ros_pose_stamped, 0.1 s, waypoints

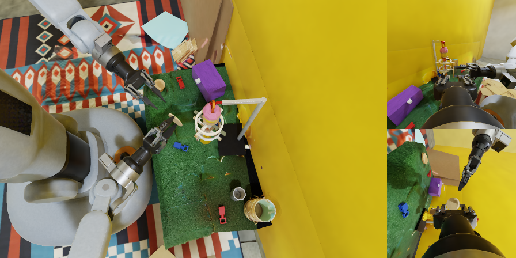R 410 25 189, 78 63 0, -5 7 100, 56. L 376 89 213, 59 -73 -34, -78 -63 0, 33. Camera 422 -247 848, 7 34 -94, 98 -19 0
right_pose: {position: {x: 0.4097, y: 0.0252, z: 0.1889}, orientation: {x: 0.278, y: 0.651, z: 0.623, w: 0.332}}
right_gripper: {position: 0.0558}
left_pose: {position: {x: 0.3761, y: 0.0893, z: 0.2133}, orientation: {x: 0.740, y: -0.352, z: 0.517, w: 0.248}}
left_gripper: {position: 0.0335}

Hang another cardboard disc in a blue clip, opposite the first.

right_pose: {position: {x: 0.4111, y: 0.0243, z: 0.1900}, orientation: {x: 0.279, y: 0.652, z: 0.621, w: 0.333}}
right_gripper: {position: 0.0484}
left_pose: {position: {x: 0.3762, y: 0.0889, z: 0.2142}, orientation: {x: 0.738, y: -0.355, z: 0.518, w: 0.248}}
left_gripper: {position: 0.0355}
